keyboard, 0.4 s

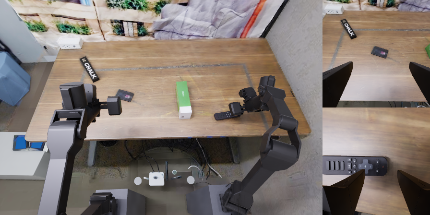R 405 764 416, -6 96 27, 98 1 18, 48. L -235 534 337, -2 62 78, 100 0 3, 85. Camera 828, -1 87 49, 100 1 0

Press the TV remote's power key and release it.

R> a14 r58 s42 z38
